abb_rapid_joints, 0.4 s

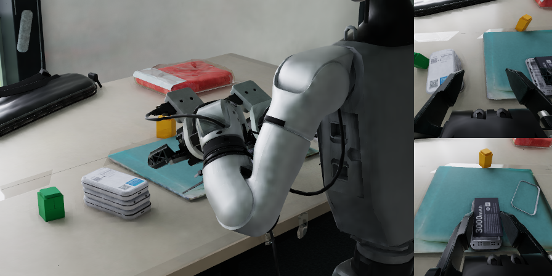R joints -25 1 36 -20 52 51 -77, 292 4 42, 81 1 -59, 3 -100 3, 47. L joints -6 32 5 -45 -75 66 53, 276 161 71, 83 0 -55, 1 -100 0, 74. Camera -626 849 550, 71 -60 -37, -65 -76 0
T_ROB_R: MoveAbsJ [-24.9,0.7,36.0,-20.3,52.0,51.0,-77.5], vmax, fine, tool0;
T_ROB_R: g_MoveTo 47.2;
T_ROB_L: MoveAbsJ [-6.3,31.9,5.3,-45.2,-75.1,66.2,53.3], vmax, fine, tool0;
T_ROB_L: g_MoveTo 74.4;

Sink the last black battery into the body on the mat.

T_ROB_R: MoveAbsJ [-22.9,0.4,39.2,-19.9,50.0,47.6,-77.4], vmax, fine, tool0;
T_ROB_R: g_MoveTo 35.9;
T_ROB_L: g_MoveTo 74.9;
